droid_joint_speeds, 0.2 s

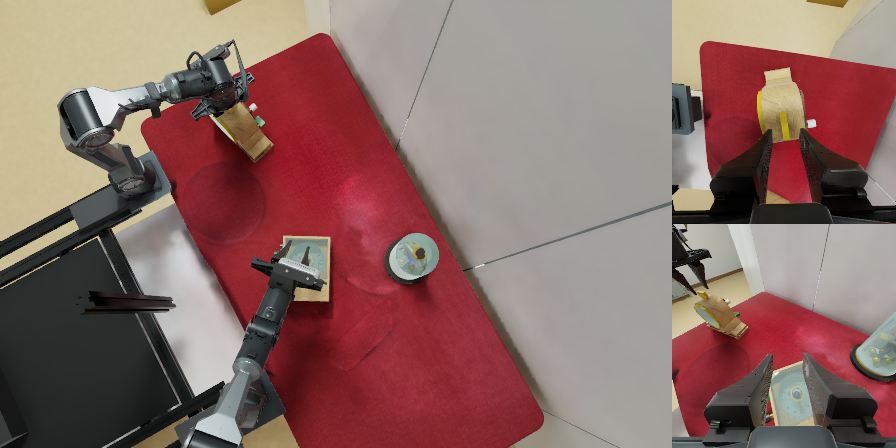R joints 43 76 -29 1 -13 -1, 270 -63 207, 64 60 -49, 67 -74 -3, 36. L joints 0 91 -66 9 71 -103, 283 333 192, -1 17 -99, 99 15 1, 34. Camera 283 -223 1397, 8 14 -99, 88 -48 0

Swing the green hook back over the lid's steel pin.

[-0.36, -0.35, -0.04, 0.05, 0.52, -0.06, 0.63, -0.21, -0.11, 0.08, 0.02, -0.03, 0.24, 0.66]
